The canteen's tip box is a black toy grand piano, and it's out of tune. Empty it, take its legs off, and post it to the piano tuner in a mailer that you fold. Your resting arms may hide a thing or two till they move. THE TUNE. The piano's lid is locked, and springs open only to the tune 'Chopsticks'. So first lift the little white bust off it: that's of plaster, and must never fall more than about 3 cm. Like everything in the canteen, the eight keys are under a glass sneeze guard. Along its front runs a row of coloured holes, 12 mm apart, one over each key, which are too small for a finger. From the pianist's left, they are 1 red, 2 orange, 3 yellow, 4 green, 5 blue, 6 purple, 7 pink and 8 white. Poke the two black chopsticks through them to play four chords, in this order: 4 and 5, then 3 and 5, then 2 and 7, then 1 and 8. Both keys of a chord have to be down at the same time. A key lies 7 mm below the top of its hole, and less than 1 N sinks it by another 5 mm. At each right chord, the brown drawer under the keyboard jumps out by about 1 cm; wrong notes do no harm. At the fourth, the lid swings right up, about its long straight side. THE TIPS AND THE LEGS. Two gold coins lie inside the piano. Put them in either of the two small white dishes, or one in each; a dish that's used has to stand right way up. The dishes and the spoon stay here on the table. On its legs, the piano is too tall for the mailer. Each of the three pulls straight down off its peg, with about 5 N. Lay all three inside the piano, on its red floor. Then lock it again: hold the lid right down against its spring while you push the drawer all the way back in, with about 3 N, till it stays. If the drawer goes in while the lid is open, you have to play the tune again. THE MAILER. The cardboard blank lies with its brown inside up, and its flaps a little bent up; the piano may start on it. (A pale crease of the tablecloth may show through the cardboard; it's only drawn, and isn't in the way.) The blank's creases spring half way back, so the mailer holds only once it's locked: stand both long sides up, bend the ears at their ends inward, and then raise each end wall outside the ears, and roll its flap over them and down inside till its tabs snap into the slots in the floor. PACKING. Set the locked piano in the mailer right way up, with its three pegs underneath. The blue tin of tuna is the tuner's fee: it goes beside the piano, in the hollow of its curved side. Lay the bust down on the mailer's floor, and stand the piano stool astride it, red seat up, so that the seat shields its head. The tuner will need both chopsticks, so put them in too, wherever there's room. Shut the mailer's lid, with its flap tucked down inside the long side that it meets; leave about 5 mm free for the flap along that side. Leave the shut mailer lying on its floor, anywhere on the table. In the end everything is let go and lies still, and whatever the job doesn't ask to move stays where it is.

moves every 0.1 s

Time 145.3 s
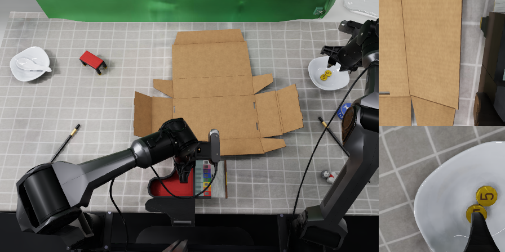C570 R612696373507597525594502466032 L493692297503600503500503400010

R466481518511490500500 L504468502505500491491
R471488515509492500500 L504475502504500493491
R470489513508491500500 L504475502504500493491
R468487512509491501500 L504474502504500493491
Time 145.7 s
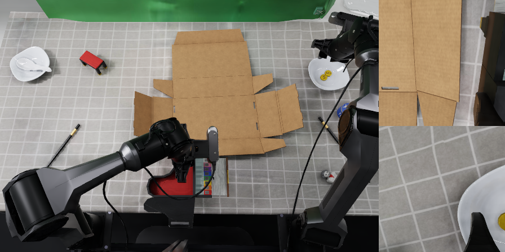C570 R602690378504593536597505476032 L493686297508599506500506400010

R464483514511490501500 L504471502504500492491
R472487511508492500500 L504475502504500493491
R470487511509492500500 L504478502503494494491
R467486510509492500500 L504480503502489494491
